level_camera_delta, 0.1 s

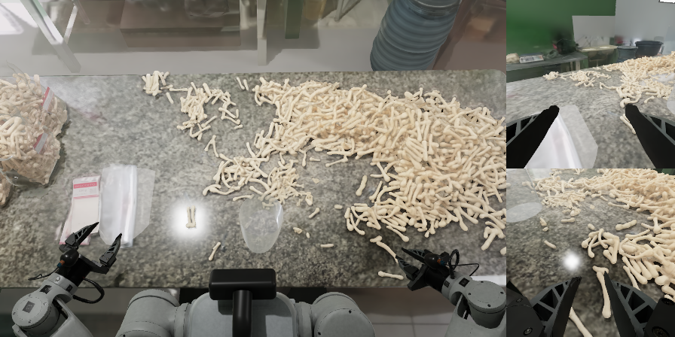R 415 1062 228, -44 65 61, 81 -1 59, 34. L -437 969 278, 39 26 88, 91 3 -41, 82. Camera 1195, -2 90 44, 100 2 0

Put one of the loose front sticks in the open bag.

R504509495499498500499
